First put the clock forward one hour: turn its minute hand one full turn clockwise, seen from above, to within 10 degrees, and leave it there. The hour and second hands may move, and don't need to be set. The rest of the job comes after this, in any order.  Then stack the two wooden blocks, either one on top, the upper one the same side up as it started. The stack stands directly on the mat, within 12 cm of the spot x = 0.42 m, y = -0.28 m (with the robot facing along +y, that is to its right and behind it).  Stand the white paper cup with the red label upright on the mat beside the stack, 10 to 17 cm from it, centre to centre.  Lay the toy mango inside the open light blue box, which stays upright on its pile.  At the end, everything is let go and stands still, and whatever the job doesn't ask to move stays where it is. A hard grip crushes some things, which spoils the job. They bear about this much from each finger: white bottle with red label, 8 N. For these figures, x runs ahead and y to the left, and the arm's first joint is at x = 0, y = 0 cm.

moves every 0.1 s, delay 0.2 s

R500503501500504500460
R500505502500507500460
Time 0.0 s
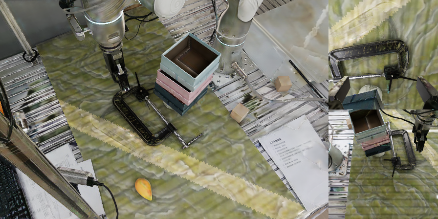C560 R461706396499600498550499413091e552558458

R502512505500514500460
R503518507501522499460
R505524510501525498460
R504525510501526499460
R505526511501527499460
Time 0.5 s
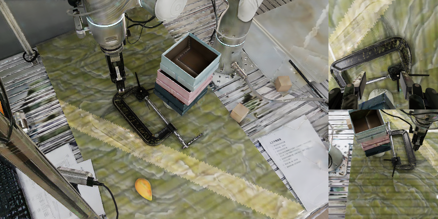C560 R461711397499600498524499403046e551558457

R506526511501526499475
R505526512501526499489
R505525512501527498500
R506525511501527498500
R504525510501527499500
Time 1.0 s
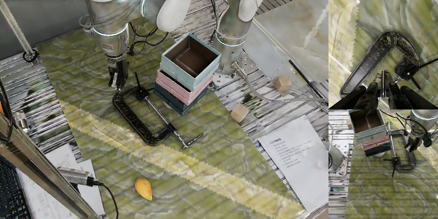C560 R462722401499600499473499404000e547559453

R505527511501526499500
R506529512501526499500
R506530511501521499500
R506531510501516498500
R504531507501510498500
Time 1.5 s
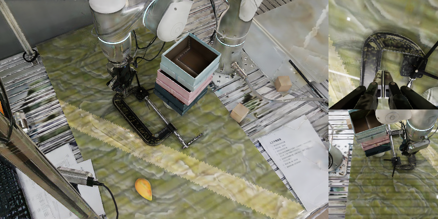C560 R463733405499600499430499429000e541561447

R502530505501504499500
R502525503
R502521503
R500516502
R499513501
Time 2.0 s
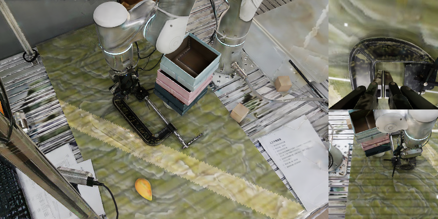C560 R463746406500600500422500438000e533566439

R499507501
R500503501
hold
hold
R497500501
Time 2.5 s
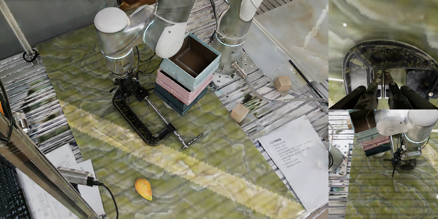C560 R463750407500600500422500438000e530568436

R494500501
R492500501
R491500501
R491500502
R489499502
R488499501
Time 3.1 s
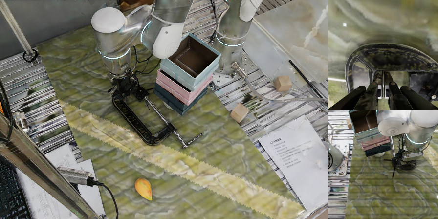C560 R461750407501600500422501438000e528569436

R488499501
R489499502
R490499502
R493499502
R495499501
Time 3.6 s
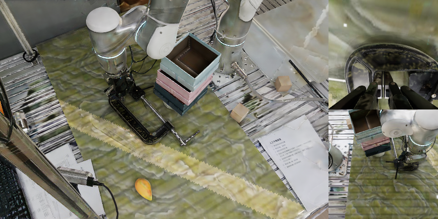C560 R458750407501600500422501437000e527570435

R497500501
R497500501
R497499501
R497499501
R497499501
R497499501
R497499501
R498499501
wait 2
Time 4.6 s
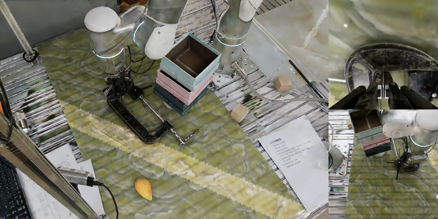C560 R457750408500600500422500438000e527570436

hold
R501495500
R503490500
R503480500500498500500
R504474500500496500500
R498477508500495501500
R494484519500495501500
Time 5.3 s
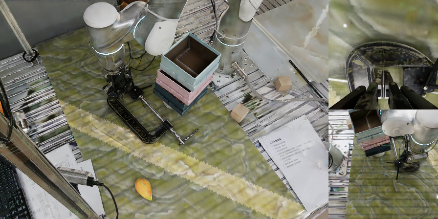C560 R457745408501600501422501437000e529568438

R492493535500495500500
R489498544500495500500
R491502545500497500500
R494504541500497499500
R503510531
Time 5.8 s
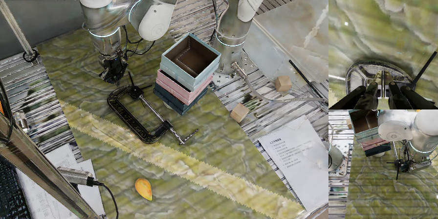C560 R453739419499600500430500429000e533564445

R509516523
R521518519
R529517519
R536512517498499496500
R540507515495499493500
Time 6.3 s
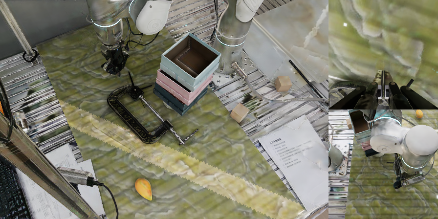C560 R454744435499600500432499427000e530565449

R539503507490500489500
R536500499486500485500
R528497492483502483500
R523497488481502482500
R516498489483502485500
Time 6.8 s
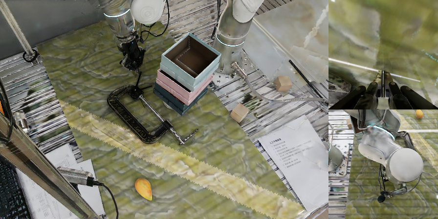C560 R475747440520597484433502425000e530565457

R511499491486502487500
R507500493491501491500
R503501494495500494500
R502500495498500498500
R501500496
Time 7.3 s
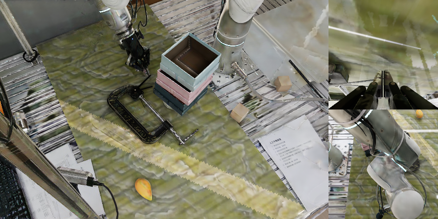C560 R484746437540584463432500427000e520570465

R502500497
R503500497
R502500497
R502500497
R502500497
R502500497
R502500497
R502500498
R502500498
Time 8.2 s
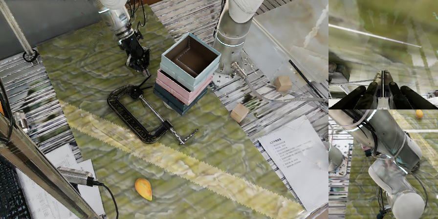C560 R484746436541583461432500427000e519571465

hold
hold
hold
hold
R504500497498499498500
R509500495497499497500
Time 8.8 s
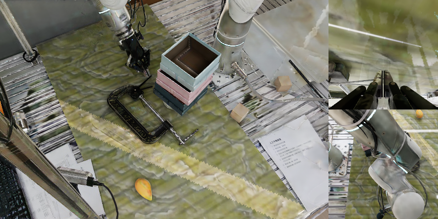C560 R485746436542582461432500427000e518571465

R512500491496500495500
R515500488495500494500
R514501485496500496500
R512501484497501497500
R512500484
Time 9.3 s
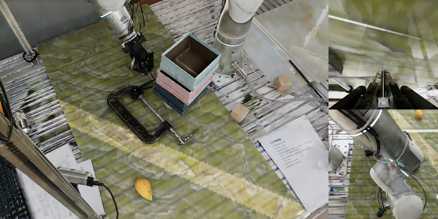C560 R490746431547577457432500426000e516572466

R511500486
R509499486
R507499487
R504499488
R503499488
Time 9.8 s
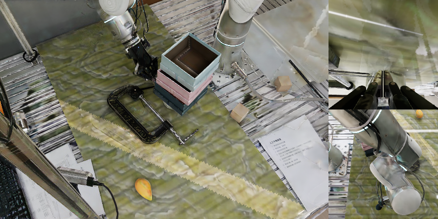C560 R495746424549575455432500427000e516572465

R500499487
R498499487
R494498489
R491499490
R490499490
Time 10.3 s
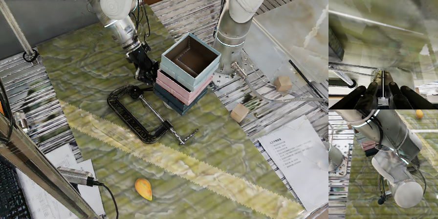C560 R495746418549575455432500427000e516572463

R491499490
R490499491
R489499491
R489499491
R490499491
